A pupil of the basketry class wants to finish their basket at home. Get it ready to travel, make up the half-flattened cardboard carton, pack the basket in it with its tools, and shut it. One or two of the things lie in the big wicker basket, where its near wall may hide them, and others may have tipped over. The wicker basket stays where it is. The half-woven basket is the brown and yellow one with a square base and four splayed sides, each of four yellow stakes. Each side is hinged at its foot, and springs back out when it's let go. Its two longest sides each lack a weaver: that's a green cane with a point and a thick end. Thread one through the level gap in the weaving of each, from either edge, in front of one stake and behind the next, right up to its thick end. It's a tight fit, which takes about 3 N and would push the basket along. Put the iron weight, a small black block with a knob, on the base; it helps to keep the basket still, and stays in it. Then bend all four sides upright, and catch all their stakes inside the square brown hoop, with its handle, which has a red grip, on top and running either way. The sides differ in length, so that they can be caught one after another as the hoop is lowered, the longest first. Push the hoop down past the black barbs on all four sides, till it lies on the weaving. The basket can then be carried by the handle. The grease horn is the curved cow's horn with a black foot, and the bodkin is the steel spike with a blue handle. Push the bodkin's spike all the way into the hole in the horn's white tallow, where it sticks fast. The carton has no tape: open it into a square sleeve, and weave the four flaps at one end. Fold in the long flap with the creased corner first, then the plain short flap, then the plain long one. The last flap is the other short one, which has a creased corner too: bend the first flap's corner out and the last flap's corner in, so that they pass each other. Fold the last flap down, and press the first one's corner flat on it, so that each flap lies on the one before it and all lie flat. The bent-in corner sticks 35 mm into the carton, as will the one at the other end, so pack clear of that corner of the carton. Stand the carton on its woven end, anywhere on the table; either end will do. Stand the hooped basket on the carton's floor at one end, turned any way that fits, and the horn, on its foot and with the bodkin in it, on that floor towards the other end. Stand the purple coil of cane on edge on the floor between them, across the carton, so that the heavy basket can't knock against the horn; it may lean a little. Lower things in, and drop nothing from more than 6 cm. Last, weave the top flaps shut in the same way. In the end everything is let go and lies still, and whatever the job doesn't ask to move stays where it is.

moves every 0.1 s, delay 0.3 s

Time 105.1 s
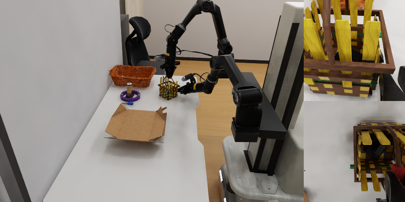C530 R522662598496600497577505563010 L541686606434539564570500572016

L507501496
R501500500501500500491 L513501492
R501500500 L515501480
L519500472
L502494459
L485489451500503501500
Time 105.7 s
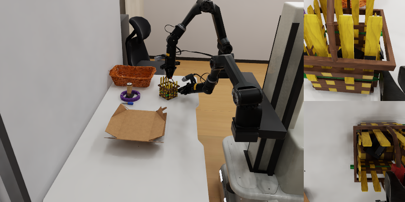C530 R522663598496600497578506563010 L543686603434540563569501572016

L474477445497506505500
L468468442494509508500
R500503499 L470460442491511510500
R499506499 L473457443490513511500
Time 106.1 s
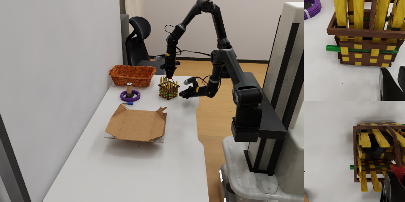C530 R523663599496600497578505562010 L539684586434541563570504571016

R499508499 L475457444488513512500
R499510499 L475458443487514512500
R499509499 L476460442486514512500
R499509499 L477461442486514512500
